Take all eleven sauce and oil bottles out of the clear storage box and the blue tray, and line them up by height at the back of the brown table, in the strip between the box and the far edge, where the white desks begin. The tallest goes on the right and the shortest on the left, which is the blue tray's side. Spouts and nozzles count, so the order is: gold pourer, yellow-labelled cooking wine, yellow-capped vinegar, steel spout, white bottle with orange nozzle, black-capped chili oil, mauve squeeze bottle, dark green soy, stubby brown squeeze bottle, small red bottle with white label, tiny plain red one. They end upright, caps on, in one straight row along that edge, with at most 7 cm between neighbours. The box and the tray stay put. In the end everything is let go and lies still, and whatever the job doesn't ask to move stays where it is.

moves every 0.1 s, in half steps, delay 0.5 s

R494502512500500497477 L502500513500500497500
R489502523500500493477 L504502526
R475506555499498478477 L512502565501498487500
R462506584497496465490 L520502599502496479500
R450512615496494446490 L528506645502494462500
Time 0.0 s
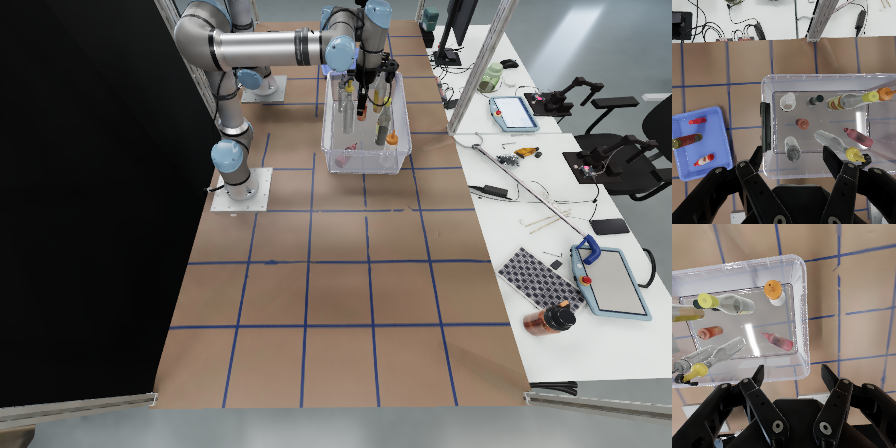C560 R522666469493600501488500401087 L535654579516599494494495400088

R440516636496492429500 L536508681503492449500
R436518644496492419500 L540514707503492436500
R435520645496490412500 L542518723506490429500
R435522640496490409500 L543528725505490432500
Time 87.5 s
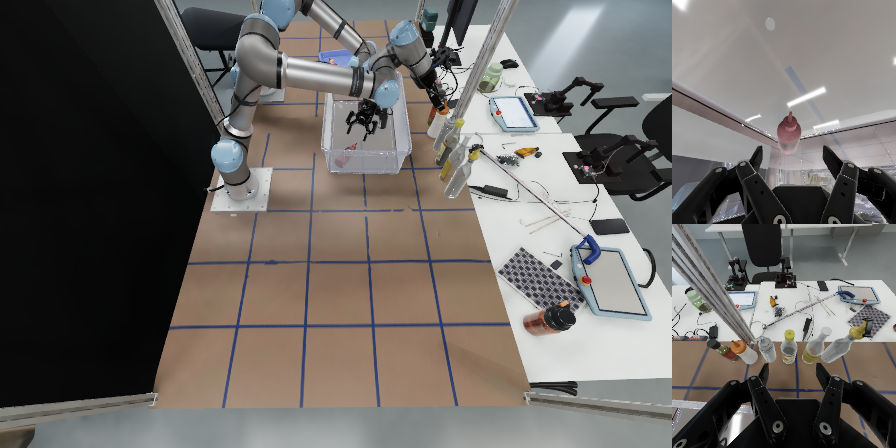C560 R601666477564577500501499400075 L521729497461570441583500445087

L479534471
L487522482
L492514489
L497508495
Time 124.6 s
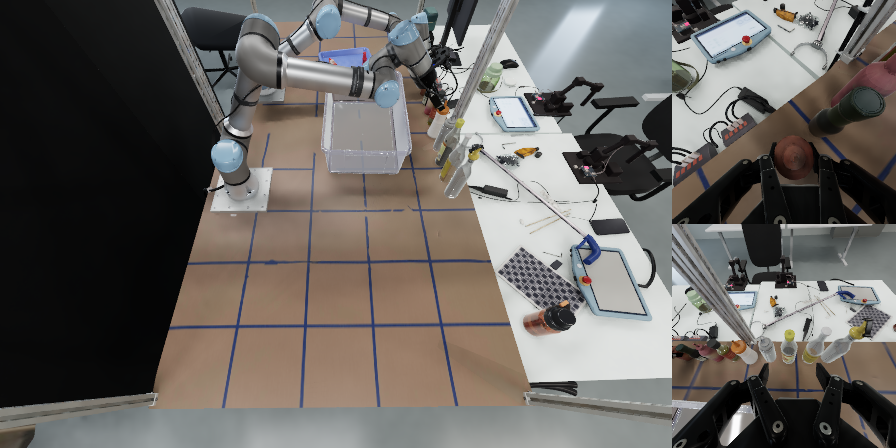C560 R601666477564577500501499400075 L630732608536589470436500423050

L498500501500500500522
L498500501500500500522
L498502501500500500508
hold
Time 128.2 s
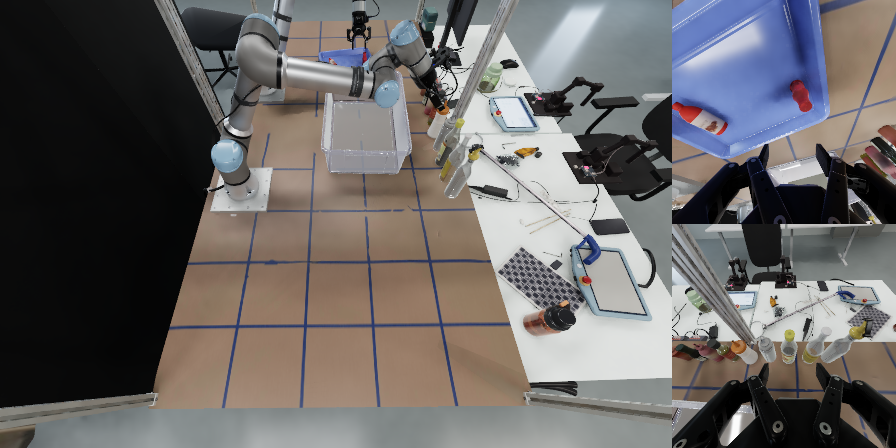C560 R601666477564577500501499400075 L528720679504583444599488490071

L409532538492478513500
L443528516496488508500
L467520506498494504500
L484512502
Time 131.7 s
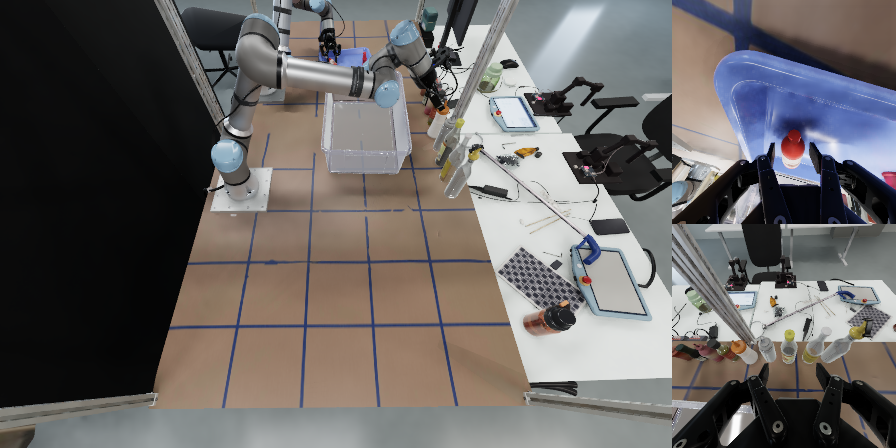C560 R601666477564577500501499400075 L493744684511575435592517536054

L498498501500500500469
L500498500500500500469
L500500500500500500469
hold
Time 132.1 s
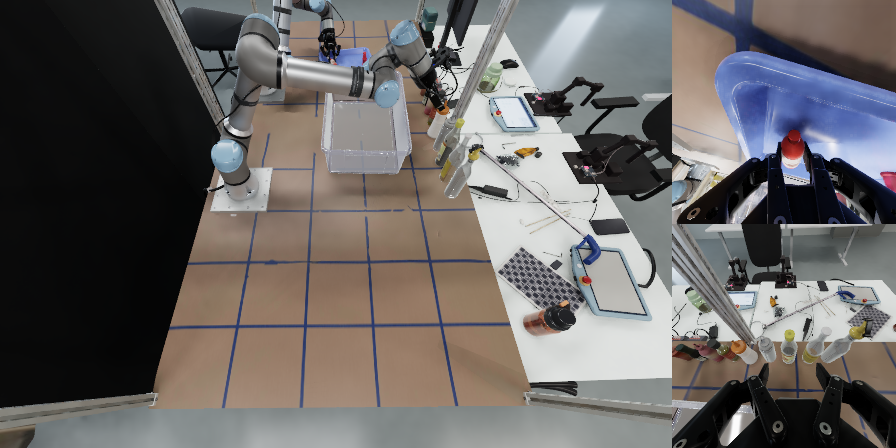C560 R601666477564577500501499400075 L493744684512575435591518537031

hold
L502486499
L503470498
L520436490504506495490
L540404484507512490490
L586390463516530474490
L628384445524546461490
L670402428532564445490
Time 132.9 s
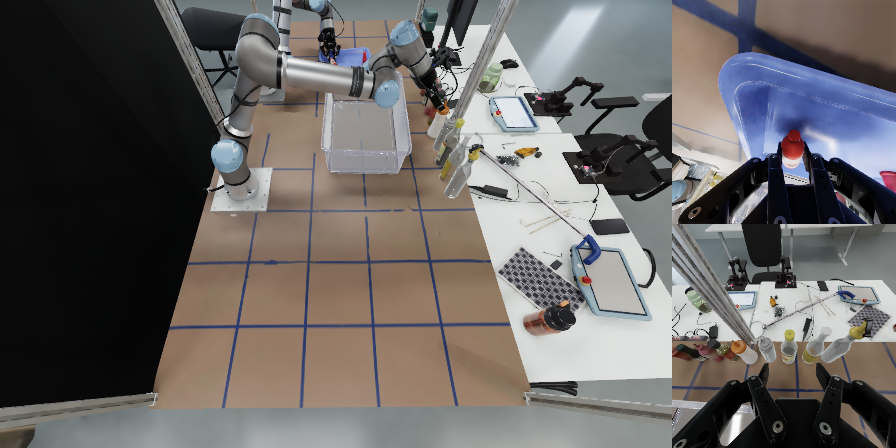C560 R601666477564577500501499400075 L493743684512575435591518537031

L697422415540578432490
L711444410546588423490
L716462407549594418490
L712474407550598415490
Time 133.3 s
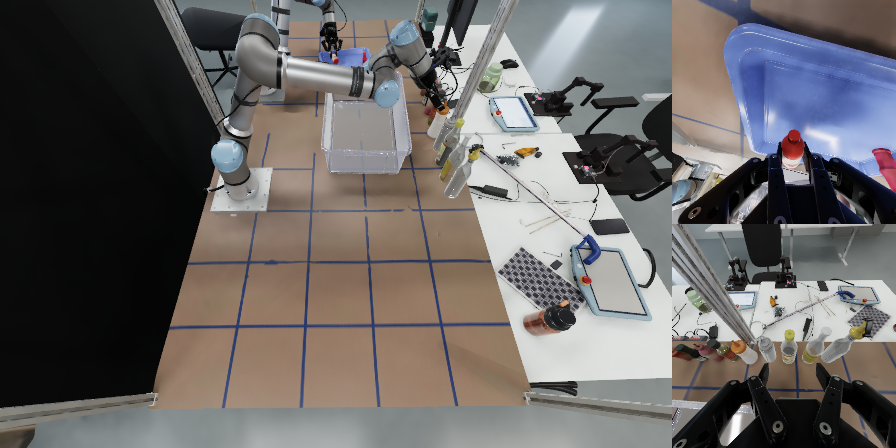C560 R601666477564577500501499400075 L498734682512576437594512532031

L707484408551600414490
L703490409551600414490
L700492411553600413490
L698492412553600413490
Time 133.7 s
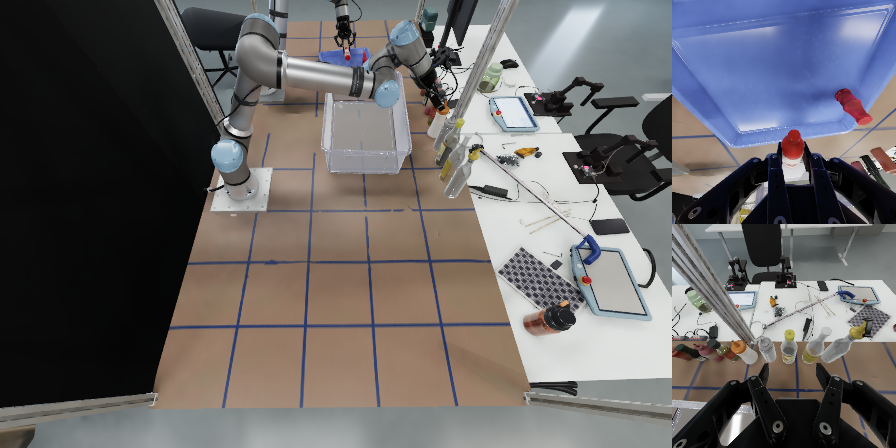C560 R601666477564577500501499400075 L523723672516583447598480498031

L696494413553602413490
L696494413553602413490
L697494411553602413490
L703496409553602413490
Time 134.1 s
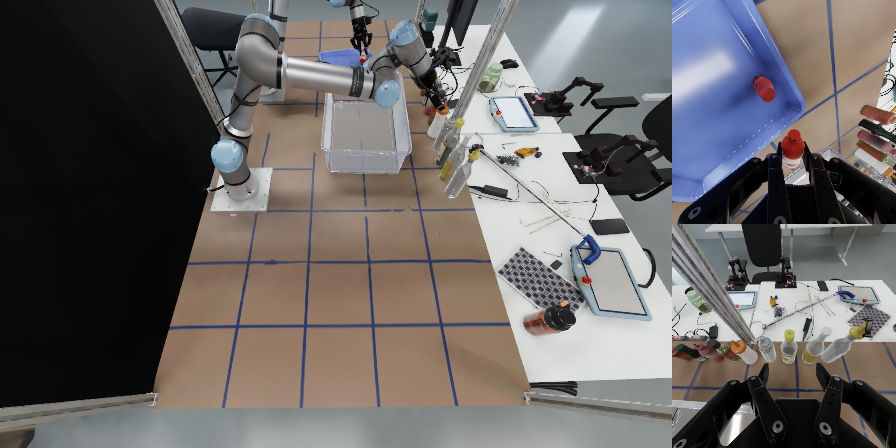C560 R601666477564577500501499400075 L544721663525586455580456459031

L708496405553602413490
L715502402551600414490
L720508399551598417490
L719524400546588423490
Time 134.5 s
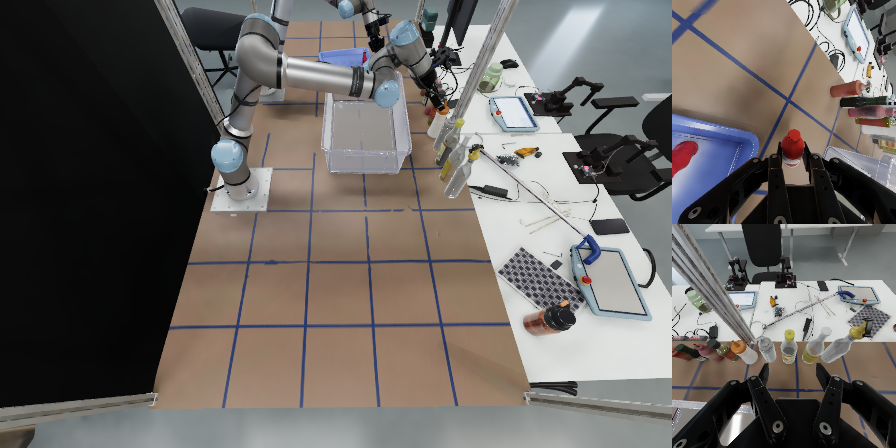C560 R601666477564577500501499400075 L568720654539584461536448423031

L715540402543580430490
L683558418532562445490
L653572435524548458490
L607570453516530474490
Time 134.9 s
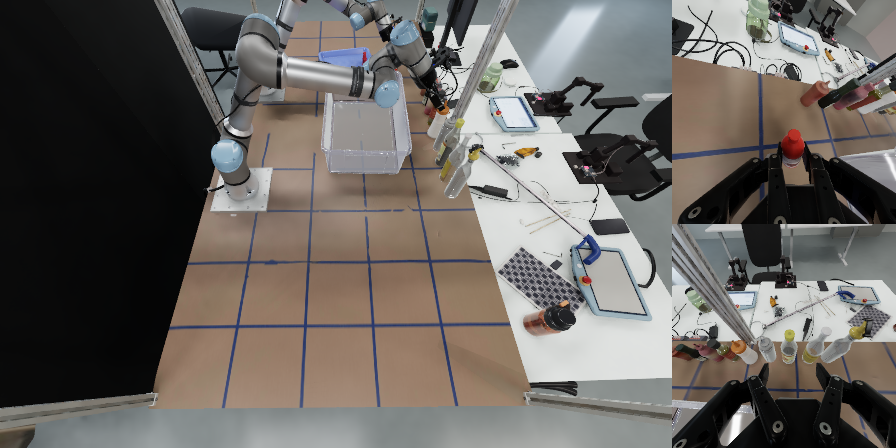C560 R601666477564577500501499400075 L593719643551576460482463409031

L569562470508518484490
L540546481504510492490
L522530489502504496490
L510518493
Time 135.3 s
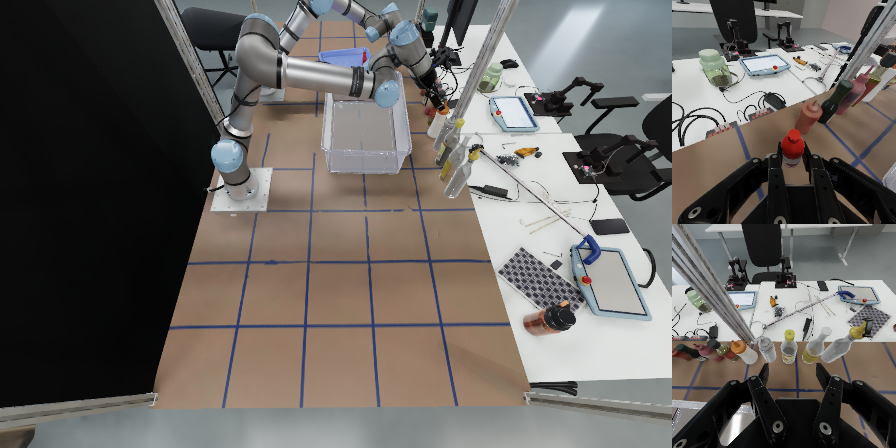C560 R601666477564577500501499400075 L621724631558567453443493418031

L506512495
L502508496
L502506496
L500506497
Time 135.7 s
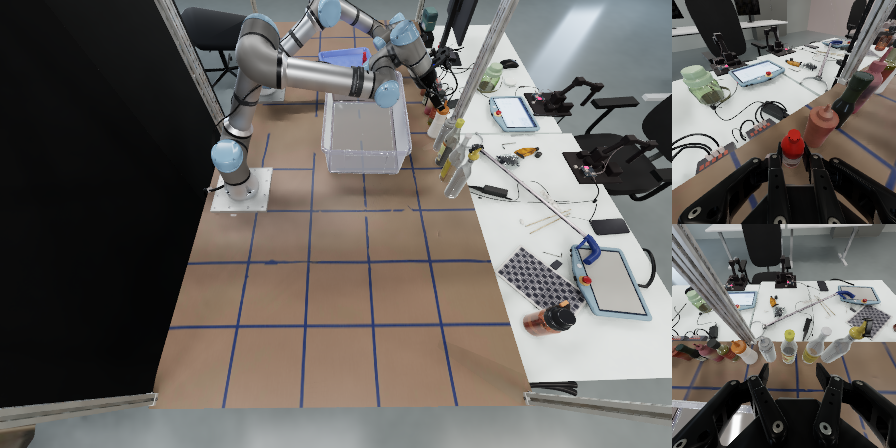C560 R601666477564577500501499400075 L629730628559565451437499423031

L500504497
hold
hold
hold
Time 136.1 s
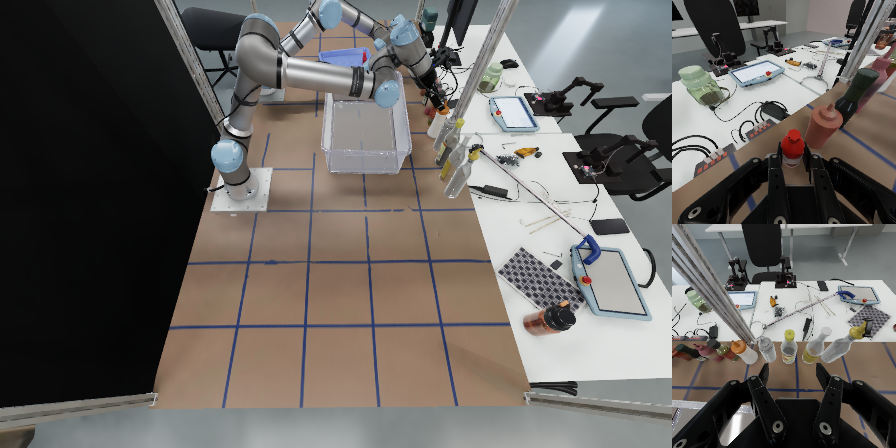C560 R601666477564577500501499400075 L630731628559564451436500423031

hold
hold
L498506501
L498514501
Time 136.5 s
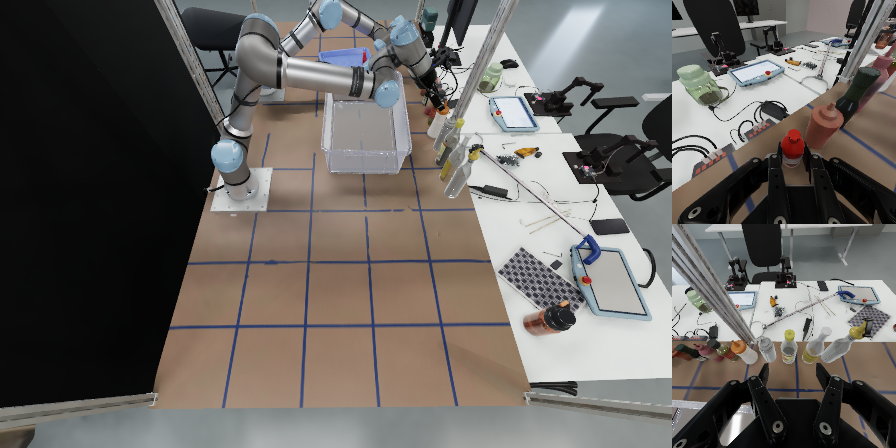C560 R601666477564577500501499400075 L630732628559564451436500423031

L498520501
L498528501
L498528501
L498524501
L498518501
L498512501
L500508500
L500506500
hold
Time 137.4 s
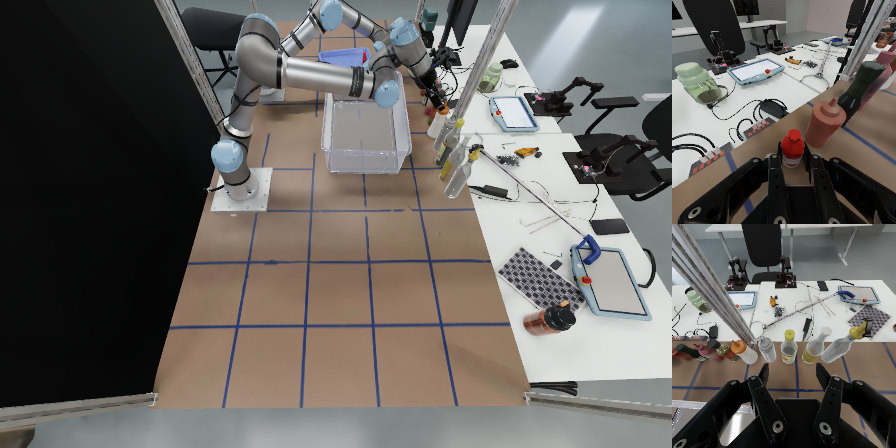C560 R601666477564577500501499400075 L630734628559564451436500423031

hold
hold
L498500501500500500523
L498500501500500500523
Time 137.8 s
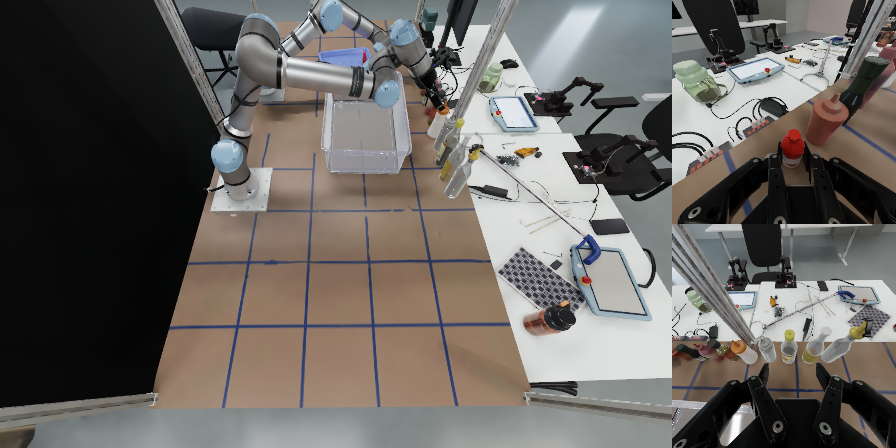C560 R601666477564577500501499400075 L630736628559564451436500423031

L498500501500500500523
L498500501500500500523
L498500501500500500523
L500498503500500500509
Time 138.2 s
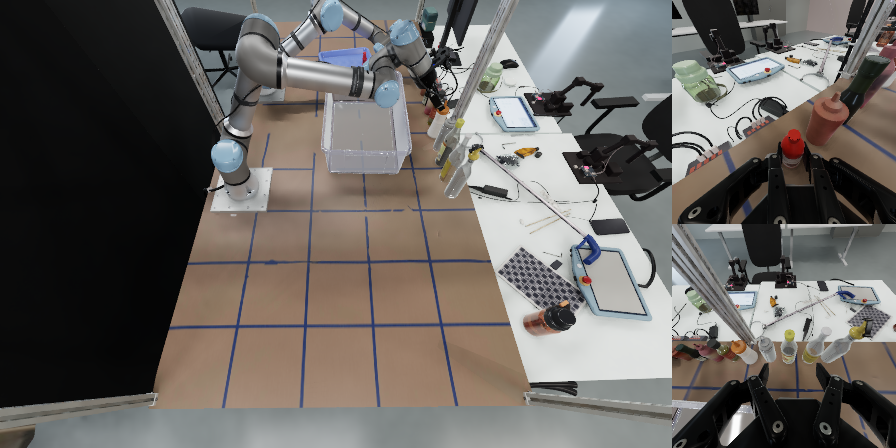C560 R601666477564577500501499400075 L630736627559564451436500423031

hold
hold
hold
hold
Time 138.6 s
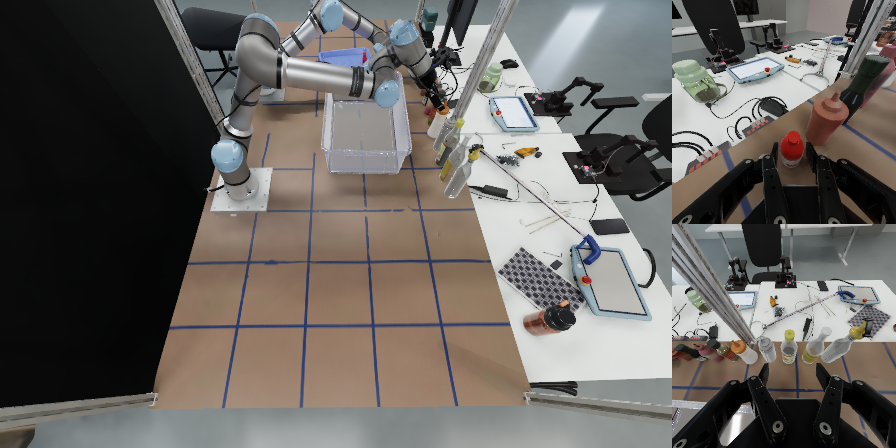C560 R601666477564577500501499400075 L630737627559564451436500423054

hold
hold
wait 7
L492492506500500500512
L484484512500500500512
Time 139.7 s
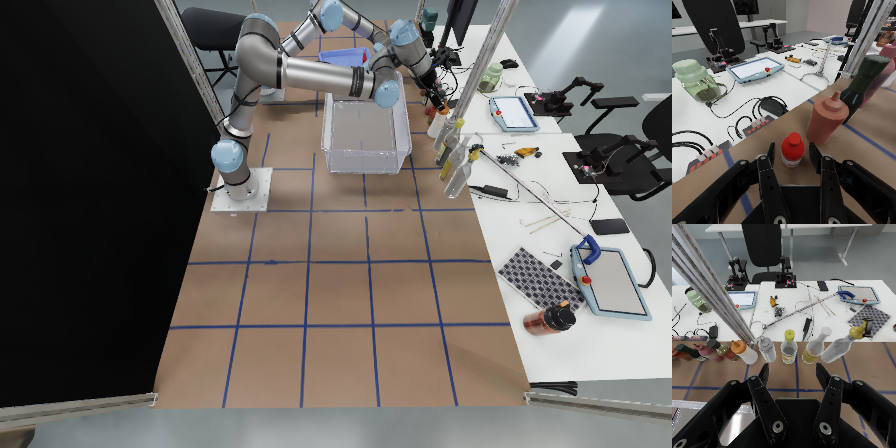C560 R601666477564577500501499400075 L630736628559564451436500423054

L462460530500500503512
L442442546500498503512
L404434569501490504507
L373432587502482506500
L340442600503472510500
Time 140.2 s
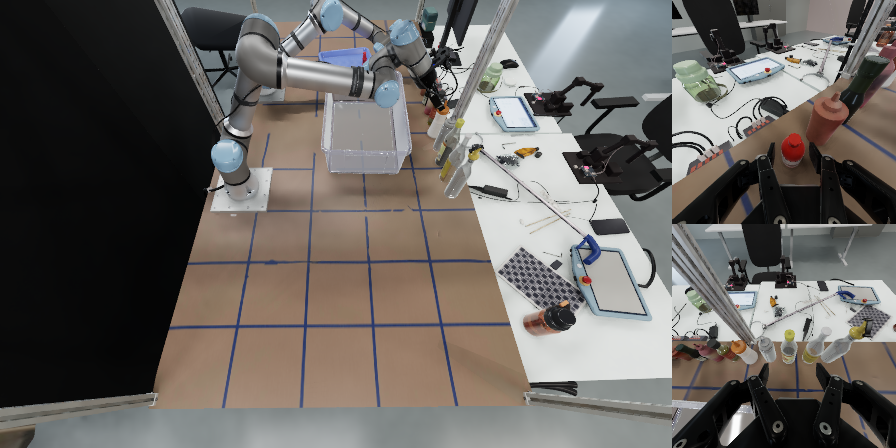C560 R601666477564577500501499400075 L629736628559564451436500423054

L318452611505464514500
L304462614506456515500
L293470616506450518500
L289476617506446518500
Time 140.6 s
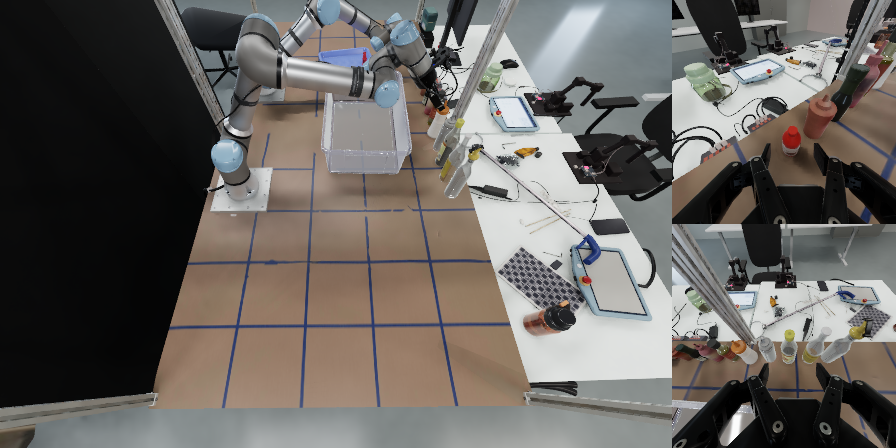C560 R601666477564577500501499400075 L623730633559565452437500422066

L286482617507442520500
L284486618507442520500
L284490618507442520500
L283492616506446518500
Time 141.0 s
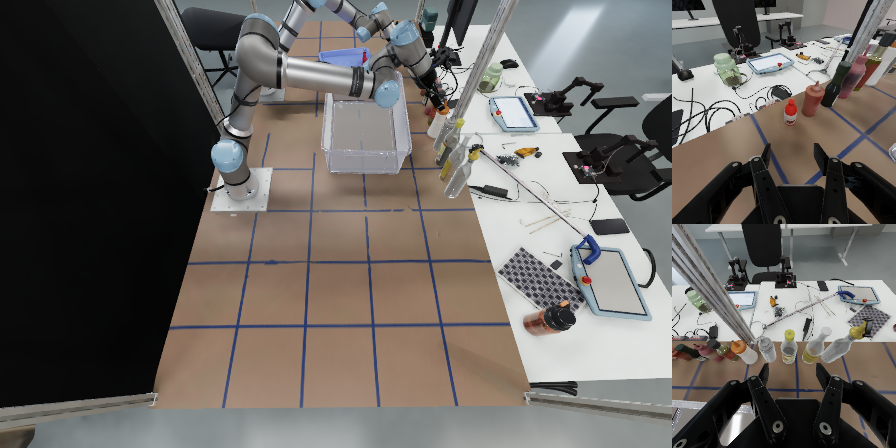C560 R601666477564577500501499400075 L603723646562569462449498414066

L283496616506448518500
L292504615506456515500
L301512611505462514500
L346522591504472509500
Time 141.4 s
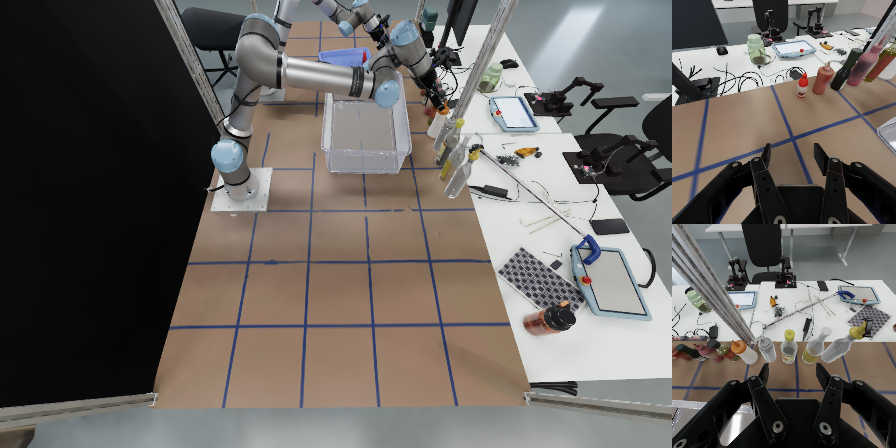C560 R601666477564577500501499400075 L578720660563574478470498405066

L385530570502482506500
L431530545501490504500
L463528527
L483520514
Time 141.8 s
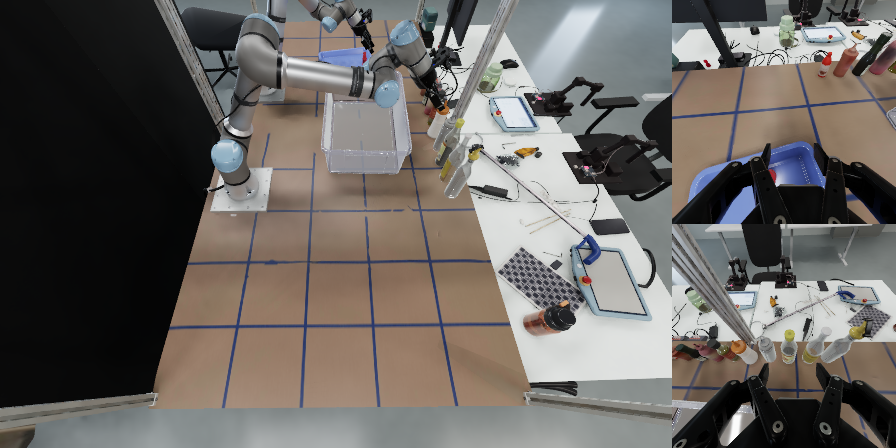C560 R601666477564577500501499400075 L550719676560580495493499400066

L493514507
L497512502
L497510500
L497508500
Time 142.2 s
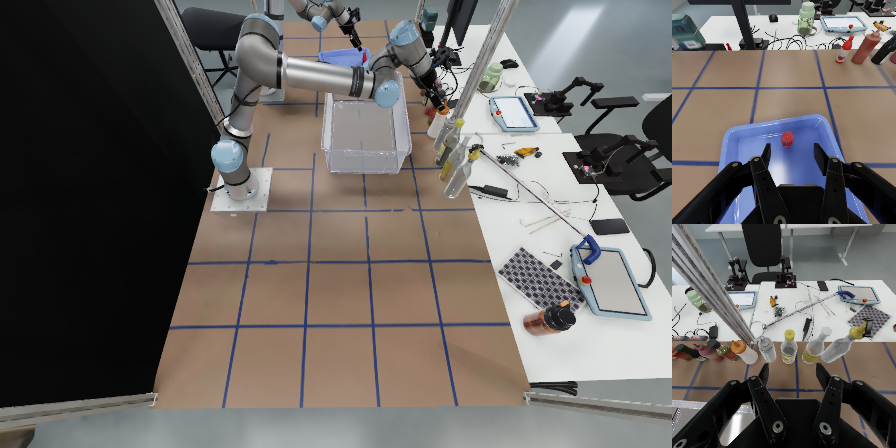C560 R601666477564577500501499400075 L538721684559581500500500400066

L497506500
L497504500
hold
hold
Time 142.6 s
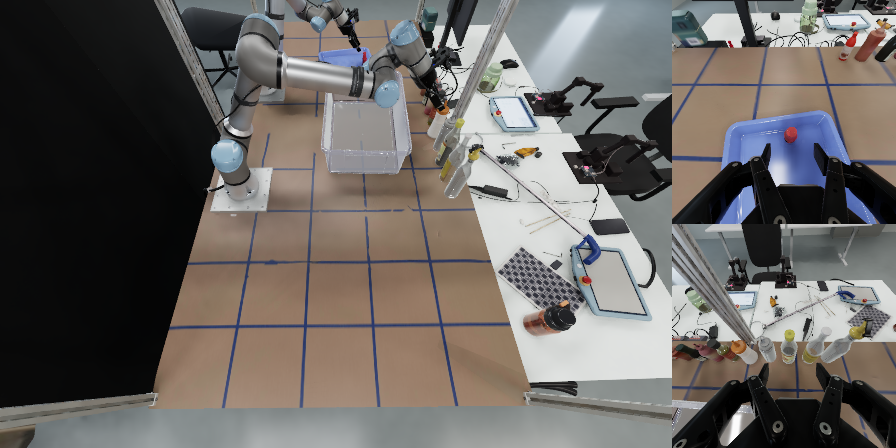C560 R601666477564577500501499400075 L536723685558581500501500400066

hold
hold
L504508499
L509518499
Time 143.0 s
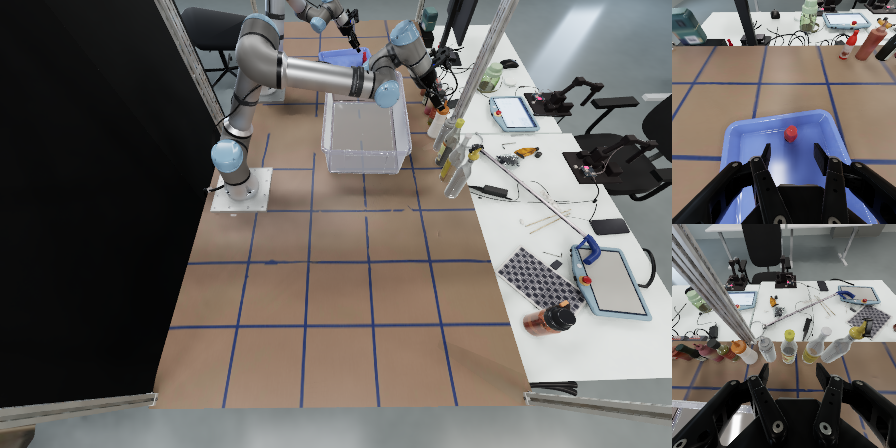C560 R601666477564577500501499400075 L536724685558581500501500400066

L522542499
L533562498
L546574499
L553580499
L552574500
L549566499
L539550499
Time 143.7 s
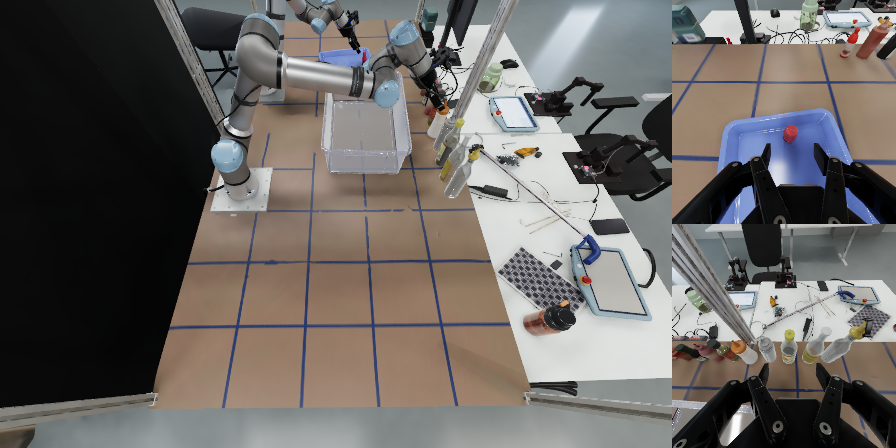C560 R601666477564577500501499400075 L537726685558582500501500400066

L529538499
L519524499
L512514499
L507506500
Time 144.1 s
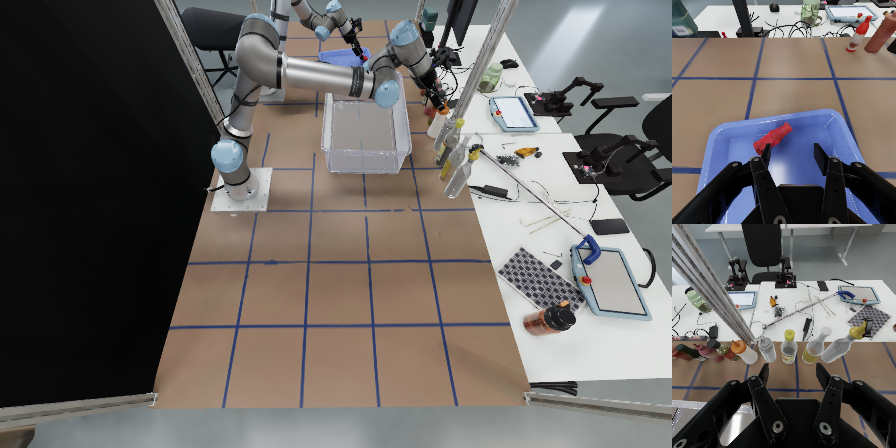C560 R601666477564577500501499400075 L542735685558582500501500400066

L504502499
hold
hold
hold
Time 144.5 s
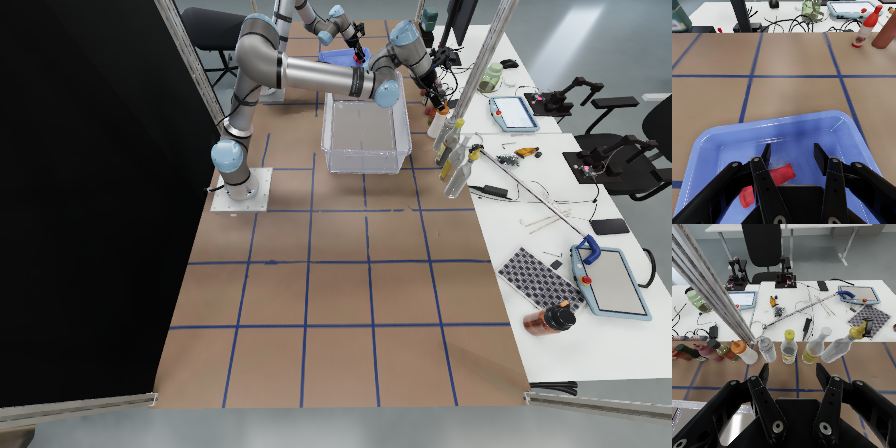C560 R601666477564577500501499400075 L546741685558582500501500400066

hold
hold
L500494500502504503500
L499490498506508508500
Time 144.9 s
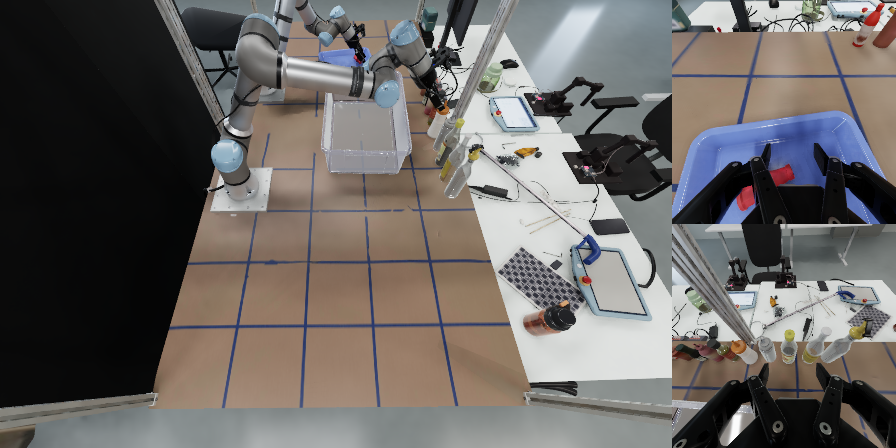C560 R601666477564577500501499400075 L547741685558582500501500400066

L497482495515520524500
L495472494524530537500
L493466490535546556500
L490458490544558572500
L489456488552568583500
L487452489556574592500
L487450489559578596500
L487448489560580597500
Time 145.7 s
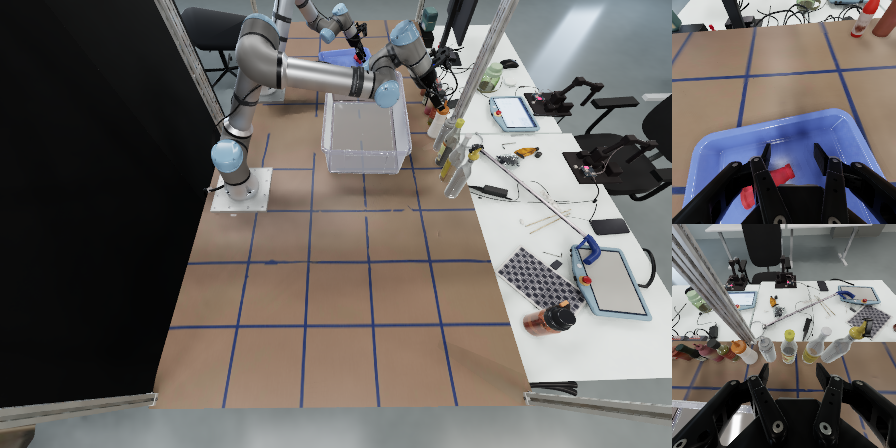C560 R601666477564577500501499400075 L546740685551586501494505400066

L487450489561580599500
L489448488561580599500
L488448484559578596500
L490446480556574592500
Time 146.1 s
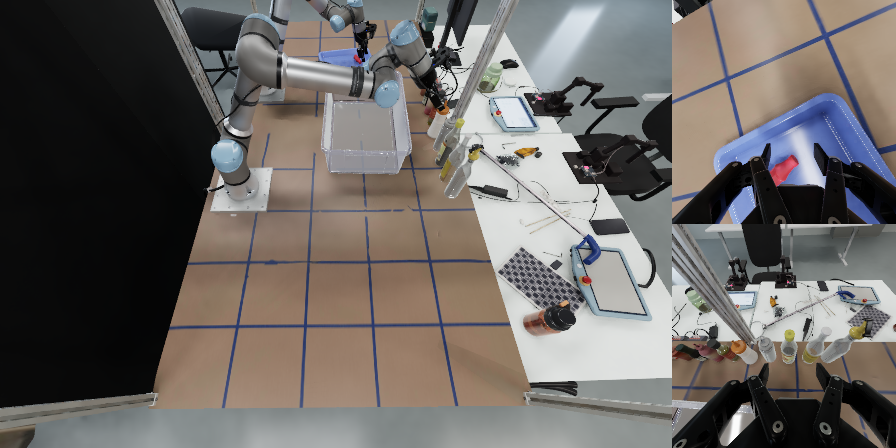C560 R601666477564577500501499400075 L545735684518598512461519410066

L488464484541558571500
L486482490529540551500
L486502500517524530500
L484518512509512516500
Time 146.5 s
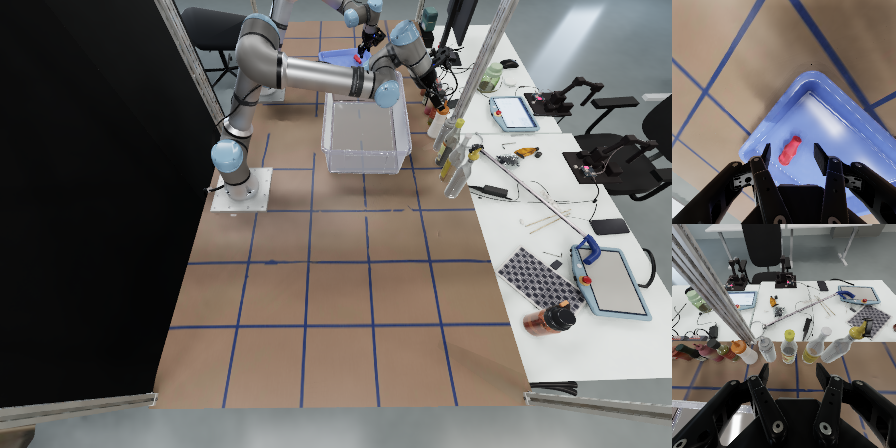C560 R601666477564577500501499400075 L543729682486592536427515434066

L487520512503506508500
L490518510
L493512507
L496508505
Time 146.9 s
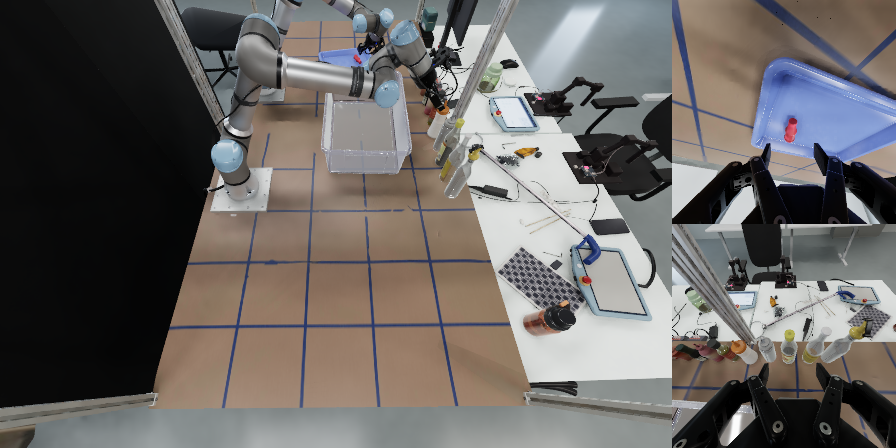C560 R601666477564577500501499400075 L542725681473579555412503453066

L497506502
L497504502
hold
hold
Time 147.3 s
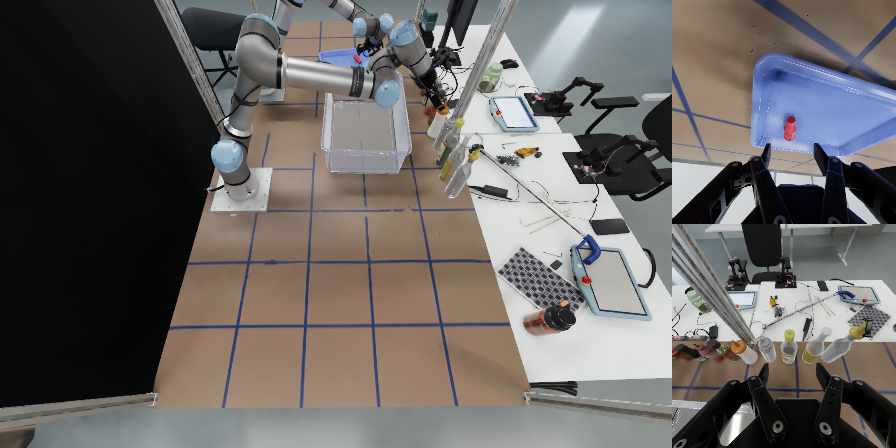C560 R601666477564577500501499400075 L541727682472577558410500456066

hold
hold
hold
L498508504
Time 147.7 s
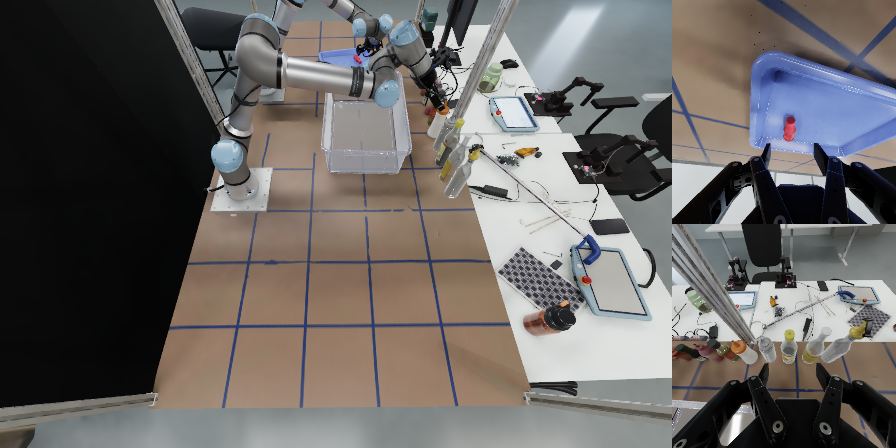C560 R601666477564577500501499400075 L540728682472577558410500456066

L496516508
L489538523500504500500
L481558536500506500500
L478570548500506500500
L475576555502506499500
L476572552
L478564548
L482550537
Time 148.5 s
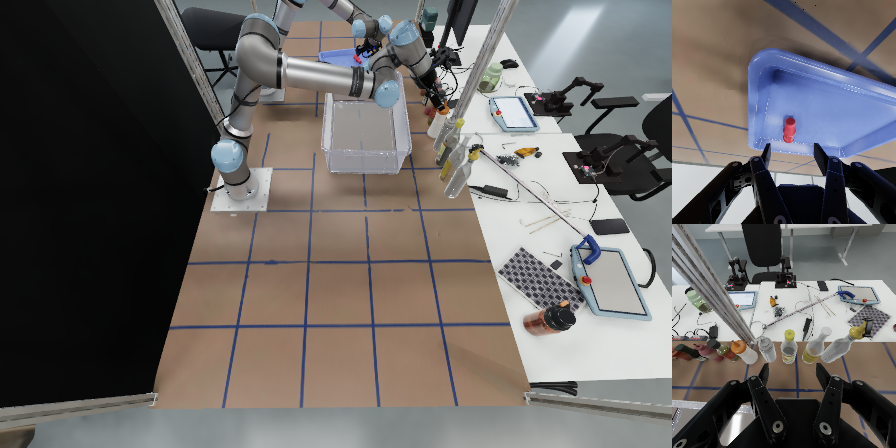C560 R601666477564577500501499400075 L539731684472577558410499457066

L487536529
L491524519
L495514511
L497508507
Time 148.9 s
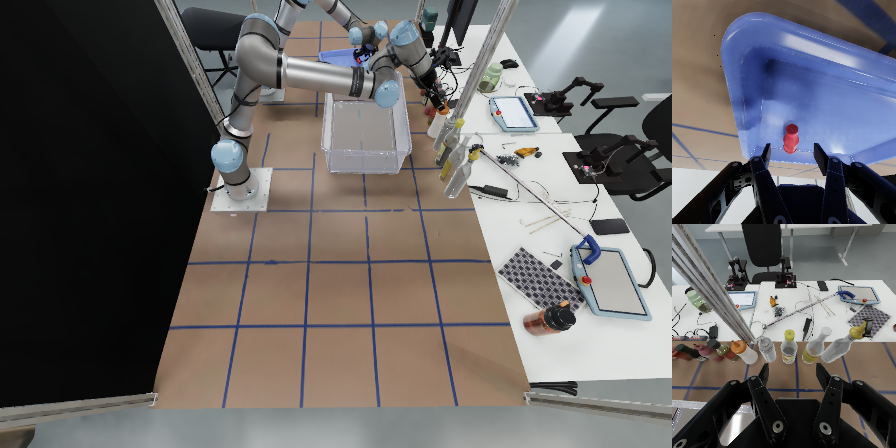C560 R601666477564577500501499400075 L536739690474577559409500459066

L500504503
hold
hold
hold
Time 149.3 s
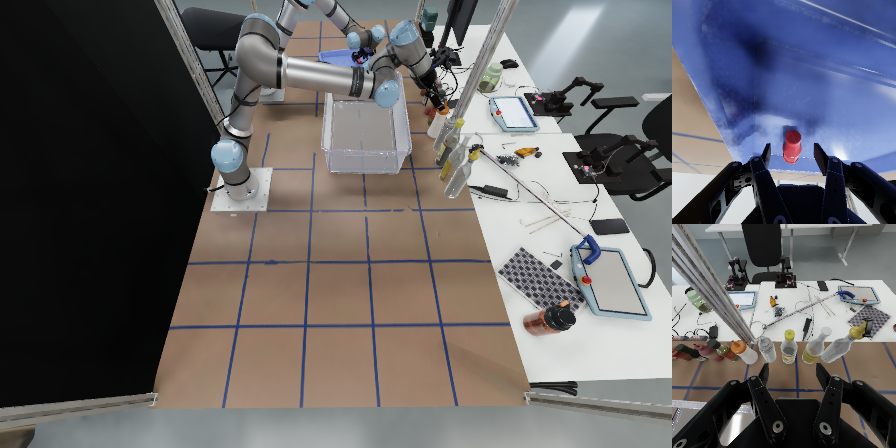C560 R601666477564577500501499400075 L535743693474577559409500459066

hold
L500498500500500500460
L500498500500500500460
L500498500500500500460
hold
L500498500500500500460
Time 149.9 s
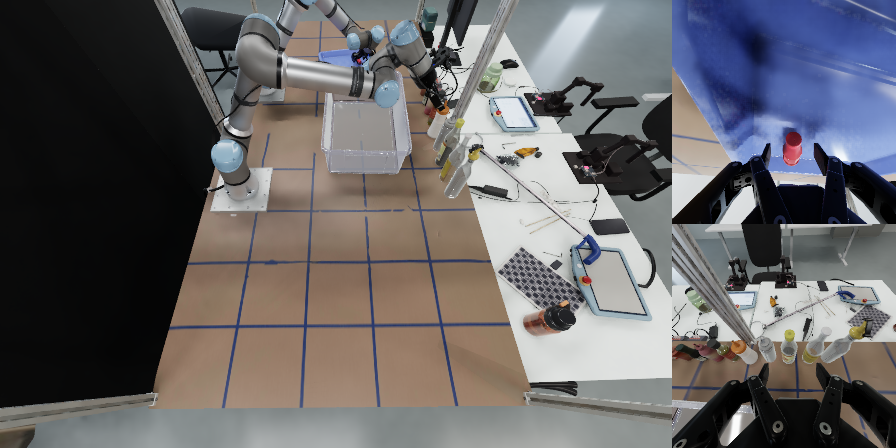C560 R601666477564577500501499400075 L535744693474577559409500459066

L500498500500500500460
L500498500500500500471
L500498500500500500471
L502484499500500500471
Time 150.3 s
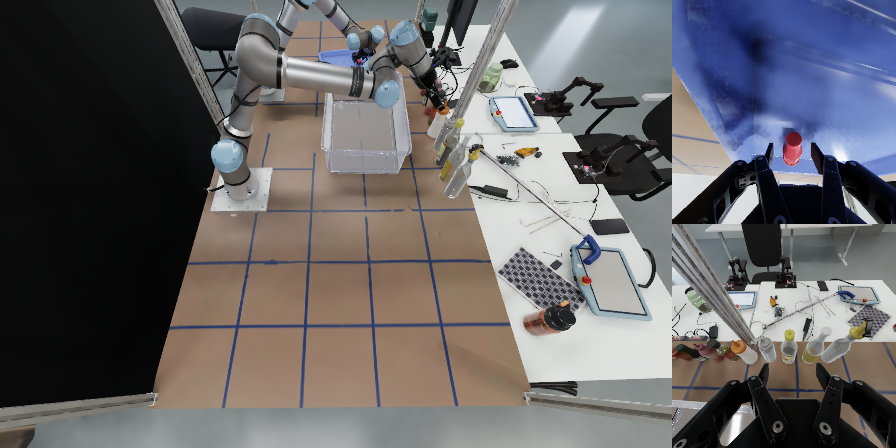C560 R601666477564577500501499400075 L535744693474576559409500459051

L502472499
L514438492496500498490
L525408487491498494490
L566390465477494482490
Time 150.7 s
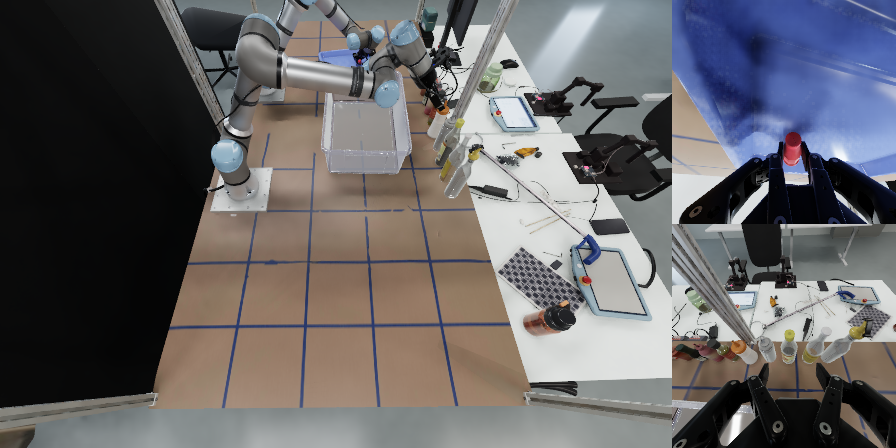C560 R601666477564577500501499400075 L535744693474576559409500459029

L602382444463490472490
L645402421446484460490
L675424404435482451490
L696450392424478442490
